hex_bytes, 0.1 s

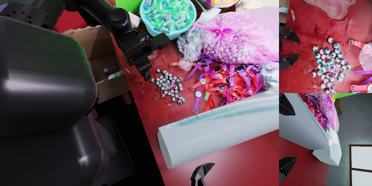R 261 534 -43, 72 26 65, 67 2 -74, 94. L 25 667 353, 16 99 1, 50 -8 -86, 25. Camera 751, 0 93 37, 100 0 0

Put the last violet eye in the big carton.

80080080080080080000084296F8448308067A3BA0
